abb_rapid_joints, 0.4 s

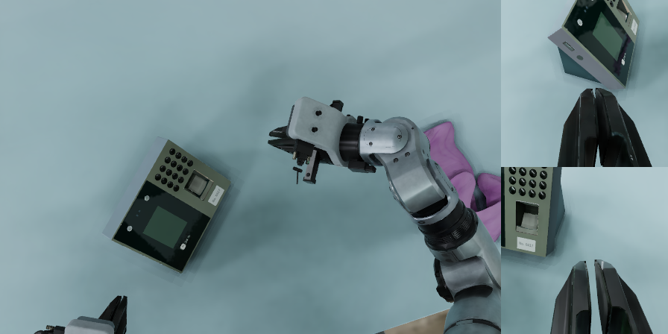R joints -43 -32 7 -13 9 55 58, 328 -64 107, 39 73 -56, 86 -50 -5, 5. L joints 45 47 46 -59 -60 40 -17, 175 185 117, 73 -38 -57, -46 -89 2, 2. Camera 168 18 847, 18 -5 -98, -27 -96 0
T_ROB_R: MoveAbsJ [-42.7,-32.0,6.7,-12.8,9.4,54.9,58.4], vmax, fine, tool0;
T_ROB_R: g_MoveTo 4.9;
T_ROB_L: MoveAbsJ [44.8,47.4,46.3,-59.0,-59.8,39.8,-17.1], vmax, fine, tool0;
T_ROB_L: g_MoveTo 1.6;

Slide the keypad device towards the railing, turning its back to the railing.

T_ROB_R: MoveAbsJ [-48.4,-28.7,11.8,-4.0,7.6,48.0,58.7], vmax, fine, tool0;
T_ROB_R: g_MoveTo 3.9;
T_ROB_L: MoveAbsJ [42.2,51.7,37.4,-59.0,-57.8,39.4,-9.6], vmax, fine, tool0;
T_ROB_L: g_MoveTo 1.1;
